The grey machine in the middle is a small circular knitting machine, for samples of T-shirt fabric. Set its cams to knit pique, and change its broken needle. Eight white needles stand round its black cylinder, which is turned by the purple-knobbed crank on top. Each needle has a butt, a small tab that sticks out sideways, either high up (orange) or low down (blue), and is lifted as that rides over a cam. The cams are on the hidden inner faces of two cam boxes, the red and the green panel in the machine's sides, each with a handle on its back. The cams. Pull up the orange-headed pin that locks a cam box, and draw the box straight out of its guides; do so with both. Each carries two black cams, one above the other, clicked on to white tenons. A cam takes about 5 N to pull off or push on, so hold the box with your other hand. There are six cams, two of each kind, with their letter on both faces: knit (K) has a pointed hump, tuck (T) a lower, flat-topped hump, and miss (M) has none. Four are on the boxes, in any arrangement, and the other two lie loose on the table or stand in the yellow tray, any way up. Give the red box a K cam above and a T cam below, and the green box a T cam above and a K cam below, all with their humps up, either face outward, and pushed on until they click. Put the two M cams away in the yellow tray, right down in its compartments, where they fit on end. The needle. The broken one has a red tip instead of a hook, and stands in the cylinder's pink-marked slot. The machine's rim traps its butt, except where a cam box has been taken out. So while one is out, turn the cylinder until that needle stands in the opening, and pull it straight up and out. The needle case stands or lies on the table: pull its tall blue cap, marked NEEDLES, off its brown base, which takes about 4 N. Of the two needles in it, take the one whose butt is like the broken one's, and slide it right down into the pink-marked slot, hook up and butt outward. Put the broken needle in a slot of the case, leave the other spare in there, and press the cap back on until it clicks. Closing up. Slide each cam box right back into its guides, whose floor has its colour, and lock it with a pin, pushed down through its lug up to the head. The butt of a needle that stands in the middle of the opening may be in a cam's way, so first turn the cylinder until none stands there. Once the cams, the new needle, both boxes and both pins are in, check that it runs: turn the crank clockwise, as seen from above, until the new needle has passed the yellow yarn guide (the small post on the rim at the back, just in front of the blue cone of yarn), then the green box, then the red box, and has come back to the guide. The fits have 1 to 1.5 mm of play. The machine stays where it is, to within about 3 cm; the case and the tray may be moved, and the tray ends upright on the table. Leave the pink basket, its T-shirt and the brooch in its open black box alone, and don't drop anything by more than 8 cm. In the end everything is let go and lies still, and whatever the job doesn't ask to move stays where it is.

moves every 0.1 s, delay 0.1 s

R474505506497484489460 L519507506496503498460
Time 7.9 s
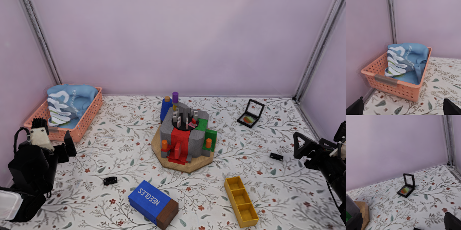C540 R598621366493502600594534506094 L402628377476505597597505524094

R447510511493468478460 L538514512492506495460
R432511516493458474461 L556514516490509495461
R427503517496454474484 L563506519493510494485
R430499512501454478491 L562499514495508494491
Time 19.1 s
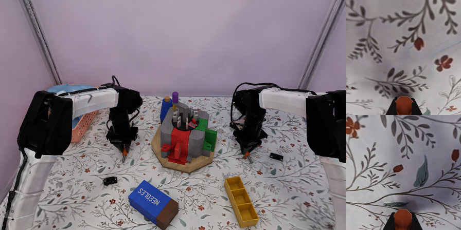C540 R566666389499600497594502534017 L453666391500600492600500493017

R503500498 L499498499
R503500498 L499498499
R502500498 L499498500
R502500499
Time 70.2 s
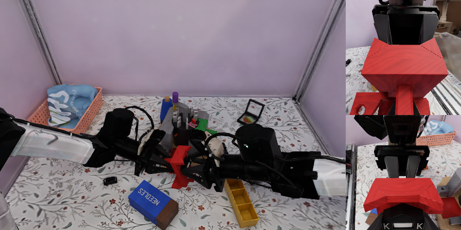C540 R506618340414538534536499593043 L500625341592516465465499406014

L500498501
L501498500
L501498500
L501498500
R500500500500500500519 L501498500
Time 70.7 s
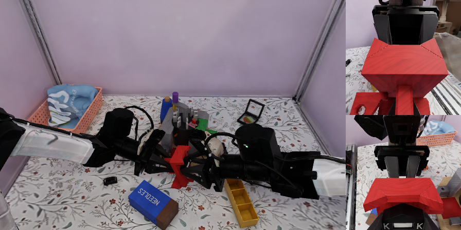C540 R505618340414537534537500593043 L500625341592516465465499406014

R500500500500500500519 L501498500
R507502497499500498518
R517506494497500496500
R536516489493501489500 L501498501
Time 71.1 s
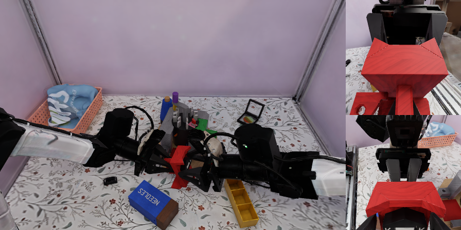C540 R505617339413537534536499593061 L500625341592516465464499407014

R554525483489503483500 L500498501
R563530497484509476500 L500498501
R566537514480516471500 L500499501
R561544531477520467500 L500498501
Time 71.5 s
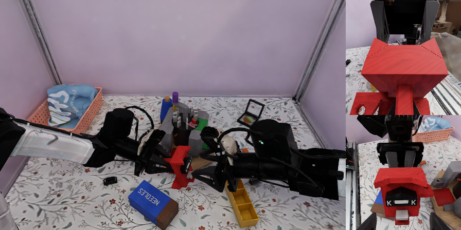C540 R517616339420547536542502591061 L500625341592516465464499407014

R556542538476522468500 L500498501
R558552532474522467500
R563562524472522466500
R571566512470521466500
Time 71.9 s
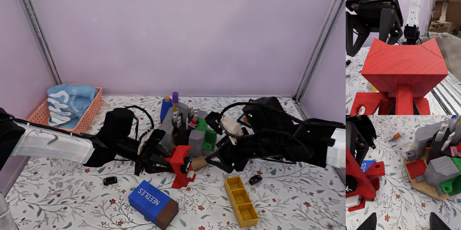C540 R528624354442571540561506579061 L501624341592515465464499407014

R576563505469521466500
R580555497468521467500
R582549491467521468500
R579542491468520471500
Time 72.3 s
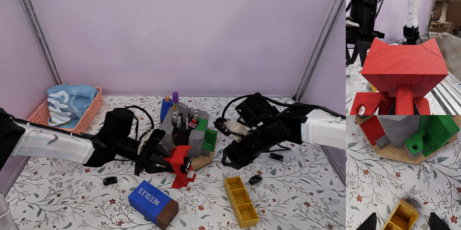C540 R545640361472592528578505562061 L501624341592515465464499407014

R576537493469520474500
R562537489474516479500
R550539484478512484500
R535529477483506489500
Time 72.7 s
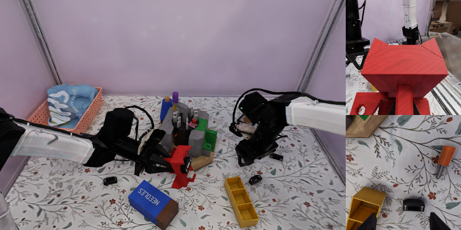C540 R561651366492599512589502546061 L501625341592516465464499407014

R525518476486503492500
R520510475489502493500
R520508475489502494500
R520508475489502494500
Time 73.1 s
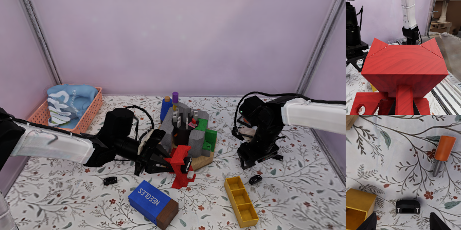C540 R562653366493599509589502546061 L501625341592516465465499407014

R520508475489502494500
R518508476490502494500
R514505480492501495500
R509502487495500497500
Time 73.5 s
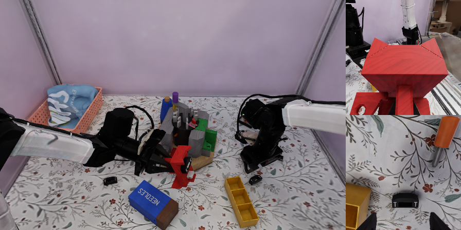C540 R565655362497600504590501544061 L501624341592516465465499407014

R505499493497500498500
R502498497
R500498500
R499498501
